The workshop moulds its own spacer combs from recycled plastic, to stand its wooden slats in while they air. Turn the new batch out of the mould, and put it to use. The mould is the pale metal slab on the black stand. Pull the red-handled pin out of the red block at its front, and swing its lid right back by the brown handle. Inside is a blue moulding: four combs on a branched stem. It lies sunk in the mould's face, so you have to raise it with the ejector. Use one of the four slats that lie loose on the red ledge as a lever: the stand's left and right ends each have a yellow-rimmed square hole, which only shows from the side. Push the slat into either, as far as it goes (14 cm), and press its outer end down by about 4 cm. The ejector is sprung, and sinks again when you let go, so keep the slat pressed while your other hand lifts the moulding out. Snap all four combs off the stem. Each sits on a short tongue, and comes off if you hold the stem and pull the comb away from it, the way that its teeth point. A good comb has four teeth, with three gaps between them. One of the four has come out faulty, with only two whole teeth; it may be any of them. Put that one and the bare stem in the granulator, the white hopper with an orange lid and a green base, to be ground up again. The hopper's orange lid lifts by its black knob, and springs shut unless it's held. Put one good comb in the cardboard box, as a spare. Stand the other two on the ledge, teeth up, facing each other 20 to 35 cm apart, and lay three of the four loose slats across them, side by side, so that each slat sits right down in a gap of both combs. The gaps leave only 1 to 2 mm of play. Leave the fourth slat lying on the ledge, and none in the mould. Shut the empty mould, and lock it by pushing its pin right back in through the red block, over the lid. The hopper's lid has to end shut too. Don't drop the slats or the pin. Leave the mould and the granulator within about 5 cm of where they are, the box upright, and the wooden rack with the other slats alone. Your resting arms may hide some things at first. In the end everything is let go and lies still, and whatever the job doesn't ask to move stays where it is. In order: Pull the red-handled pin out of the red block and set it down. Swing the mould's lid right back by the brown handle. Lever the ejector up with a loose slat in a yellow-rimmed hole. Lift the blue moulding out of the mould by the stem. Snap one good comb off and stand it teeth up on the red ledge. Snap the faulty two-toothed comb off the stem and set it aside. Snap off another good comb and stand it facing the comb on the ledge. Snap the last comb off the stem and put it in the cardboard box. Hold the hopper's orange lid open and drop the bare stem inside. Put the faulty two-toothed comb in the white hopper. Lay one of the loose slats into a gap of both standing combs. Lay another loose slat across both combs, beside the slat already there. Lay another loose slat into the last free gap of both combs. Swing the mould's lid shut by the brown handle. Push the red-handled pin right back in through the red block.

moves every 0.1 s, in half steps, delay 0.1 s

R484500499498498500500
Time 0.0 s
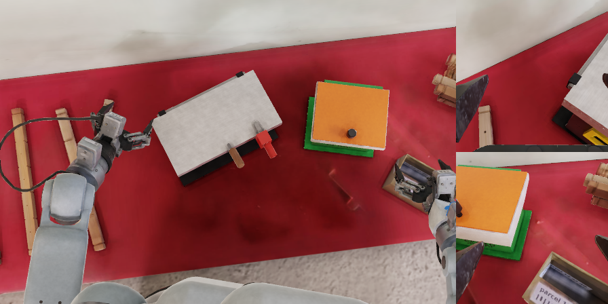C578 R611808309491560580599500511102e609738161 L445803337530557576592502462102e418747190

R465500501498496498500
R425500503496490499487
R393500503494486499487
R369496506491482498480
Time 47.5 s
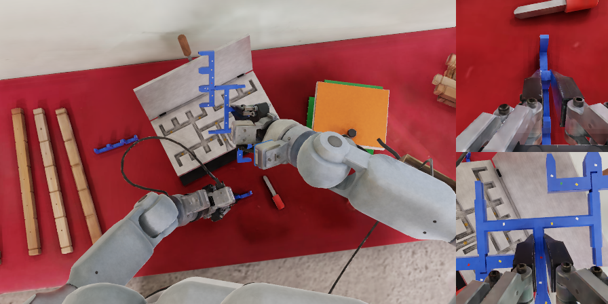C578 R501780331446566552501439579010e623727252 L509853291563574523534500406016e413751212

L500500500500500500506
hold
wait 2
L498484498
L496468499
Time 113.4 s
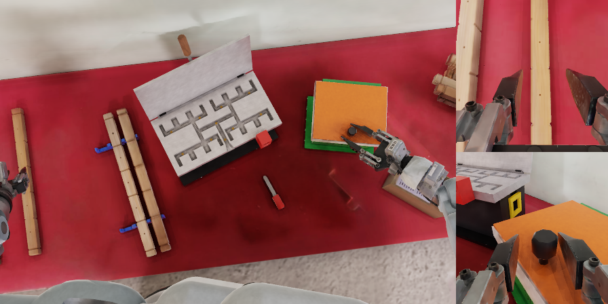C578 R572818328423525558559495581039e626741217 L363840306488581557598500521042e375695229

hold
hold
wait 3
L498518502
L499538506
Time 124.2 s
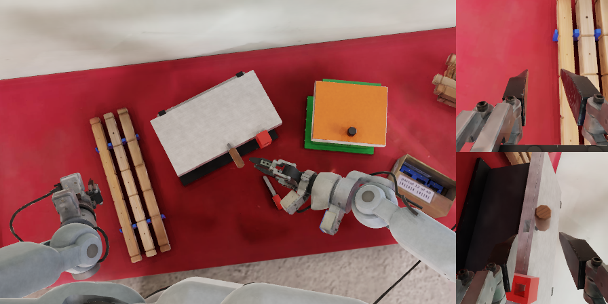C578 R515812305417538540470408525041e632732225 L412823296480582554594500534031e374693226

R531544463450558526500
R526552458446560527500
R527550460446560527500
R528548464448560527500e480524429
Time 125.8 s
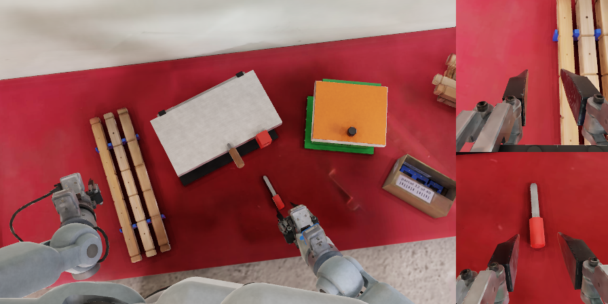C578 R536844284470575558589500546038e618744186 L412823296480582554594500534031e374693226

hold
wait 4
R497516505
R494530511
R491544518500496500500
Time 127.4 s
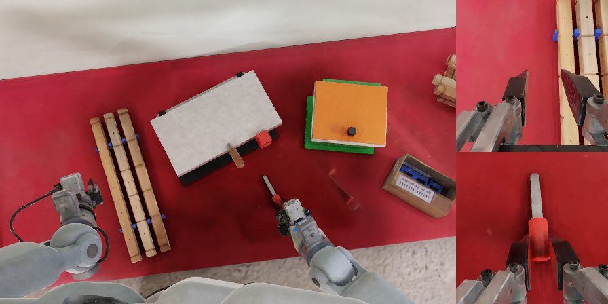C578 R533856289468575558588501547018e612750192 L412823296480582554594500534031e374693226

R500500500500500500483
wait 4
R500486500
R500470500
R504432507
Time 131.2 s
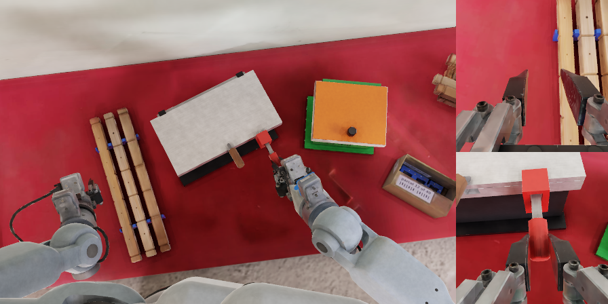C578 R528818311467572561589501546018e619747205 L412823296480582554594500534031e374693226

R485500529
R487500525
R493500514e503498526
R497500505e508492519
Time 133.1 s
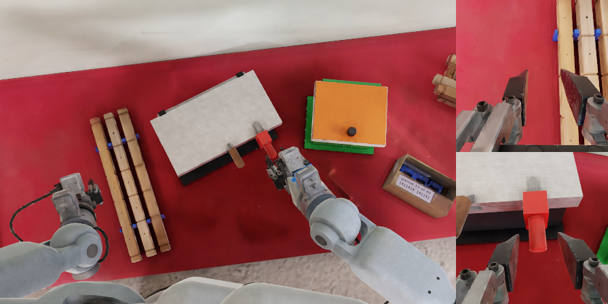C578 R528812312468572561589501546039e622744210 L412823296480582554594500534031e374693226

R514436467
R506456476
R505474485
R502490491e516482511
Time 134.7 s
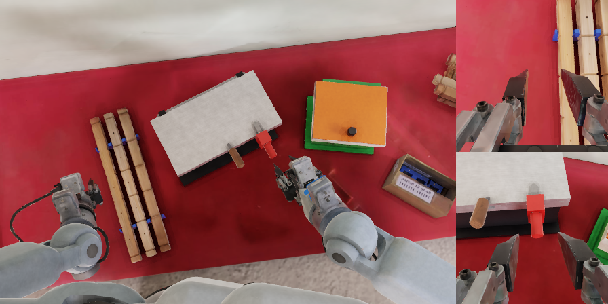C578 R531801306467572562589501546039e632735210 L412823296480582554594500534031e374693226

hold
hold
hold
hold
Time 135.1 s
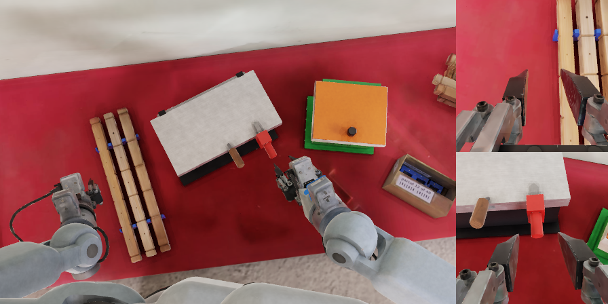C578 R531801306467572562589501546039e631735210 L412823296480582554594500534031e374693226

done
